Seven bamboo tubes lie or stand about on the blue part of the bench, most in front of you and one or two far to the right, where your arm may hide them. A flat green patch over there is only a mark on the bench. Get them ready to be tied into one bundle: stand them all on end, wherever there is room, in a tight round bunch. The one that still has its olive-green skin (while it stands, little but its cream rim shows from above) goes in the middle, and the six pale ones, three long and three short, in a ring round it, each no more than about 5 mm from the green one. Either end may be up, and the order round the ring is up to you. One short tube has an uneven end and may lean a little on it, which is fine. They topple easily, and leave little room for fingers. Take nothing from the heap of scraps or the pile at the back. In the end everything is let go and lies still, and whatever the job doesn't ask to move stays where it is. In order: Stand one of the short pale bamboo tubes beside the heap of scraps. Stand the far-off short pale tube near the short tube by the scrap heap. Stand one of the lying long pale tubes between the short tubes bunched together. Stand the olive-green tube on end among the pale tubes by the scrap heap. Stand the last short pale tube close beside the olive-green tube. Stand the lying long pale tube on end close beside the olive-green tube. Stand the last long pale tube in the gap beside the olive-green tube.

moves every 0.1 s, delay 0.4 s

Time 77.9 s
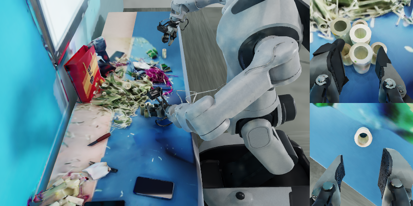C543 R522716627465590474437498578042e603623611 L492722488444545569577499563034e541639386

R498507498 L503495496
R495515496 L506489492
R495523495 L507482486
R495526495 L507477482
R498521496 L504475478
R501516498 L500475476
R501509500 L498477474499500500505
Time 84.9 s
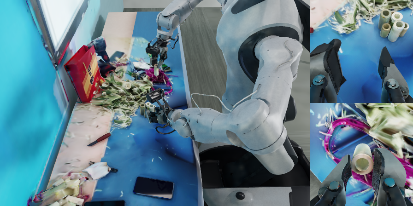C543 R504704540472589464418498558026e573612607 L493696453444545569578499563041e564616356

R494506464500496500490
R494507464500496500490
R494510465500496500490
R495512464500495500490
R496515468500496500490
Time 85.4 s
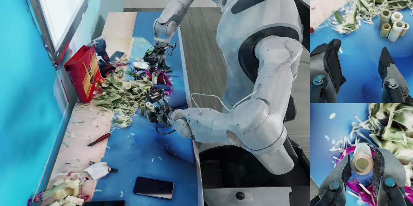C543 R501705522475589462415498553026e557608599 L493696453444545569578499563041e564616356

R496515472499497500490e475498474
R497512480499498500490e480494478
R498512487501497501490
R498511490
R499511491
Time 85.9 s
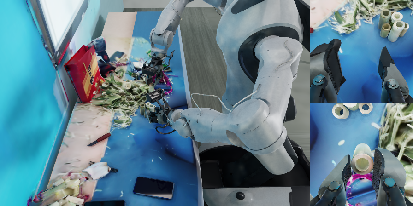C543 R498712506477588460412499548026e544609589 L493696453444545569578499563041e564616356

R499509493e491496487
R499506493500499500490e491493486
R499504496
R498504496
R499505496500499500490
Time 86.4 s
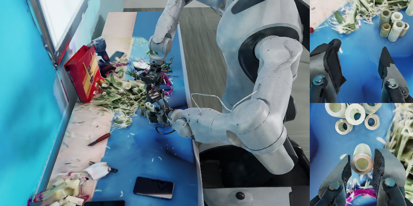C543 R498717502477589460411498546026e539609582 L493696453444545569578499563041e564616356

R500506496e494496489
R500504496e494493489
R500501498
R499499499
R499499499
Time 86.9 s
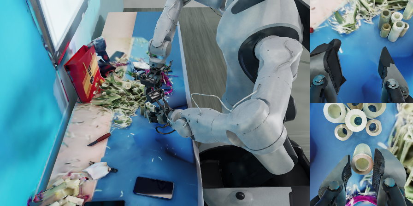C543 R497721500478589460411498545026e536608578 L493696453444545569578499563041e564616356

R499498498
R500498498
R500498498
R500499498
R500499499
R500499498
R500499498
R500498498
R500498499
R500499499
R499503495
R499507492
R499508491
R499506492
R498505493e493496486
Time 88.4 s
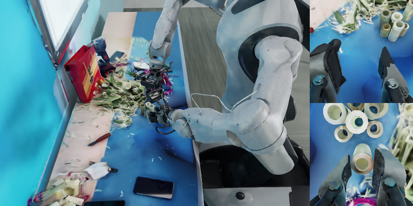C543 R497722500478589460410497544026e534607575 L493696453444545569578499563041e564616356

R499505493e493494484
R498506495
R499503497
R500503498
R500503498e497496491
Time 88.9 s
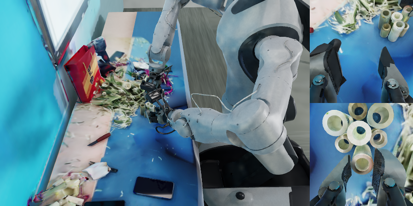C543 R497725497478589460410498544026e532608571 L493696453444545569578499563041e564616356

R500502498e497495492
hold
hold
hold
hold
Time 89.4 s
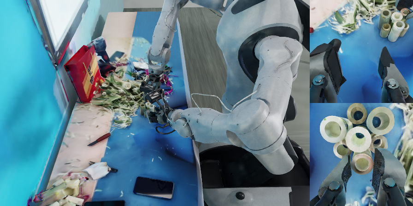C543 R496727496477589459410498544026e531608568 L493696453444545569578499563041e564616356

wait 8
R501501500500499499514
R501501500500499499509
R501501500500500500506
hold
hold
R502500499
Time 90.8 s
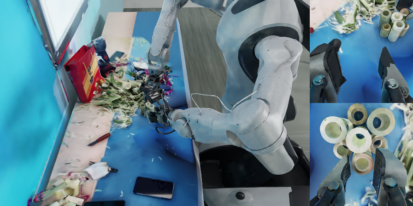C543 R496727496478589459410498544031e530607567 L493696453444545569578499563041e564616356

R502500499
hold
hold
hold
R500492499
R500486500
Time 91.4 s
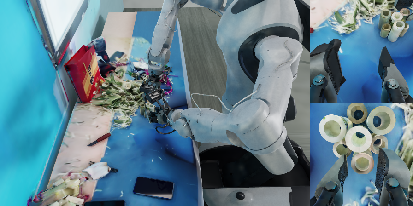C543 R496727496478589459410498544035e531606567 L493696453444545569578499563041e564616356

R499476500
R498470500
R498465498499500500505
R497465498499500500505
R498465497499500501518
R498464497500500501515
R498467495500500500516
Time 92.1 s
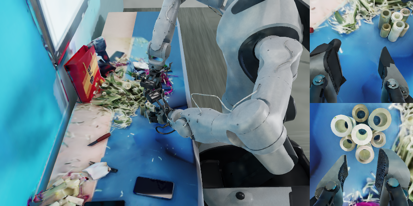C543 R497717496479589460410498544036e533600570 L493696453444545569578499563041e564616356

R497470494499500501508
R498480496499500501505
R499488497
R500494498
R500497499
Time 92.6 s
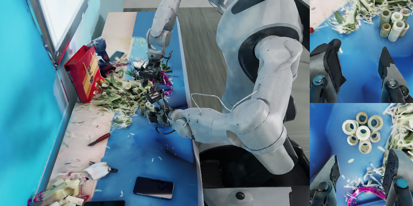C543 R496701494478589459410498544059e536592572 L493696453444545569578499563041e564616356

hold
hold
hold
hold
hold
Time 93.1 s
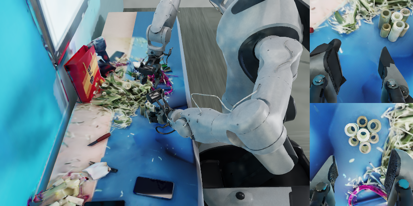C543 R496699494478589459410498544060e537590573 L493696453444545569578499563041e564616356

hold
hold
hold
hold
hold
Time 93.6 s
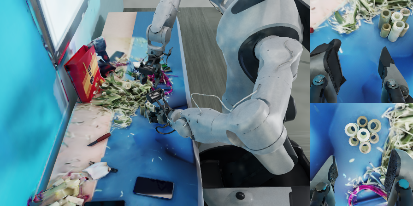C543 R496698494478589459410498544060e538590573 L493696453444545569578499563041e564616356

hold
hold
hold
hold
hold
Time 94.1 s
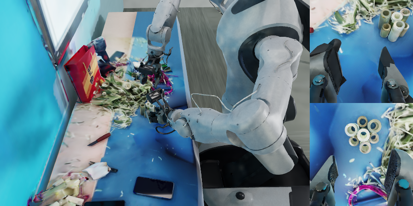C543 R496698494478589459410498544060e538590573 L493696453444545569578499563041e564616356

done
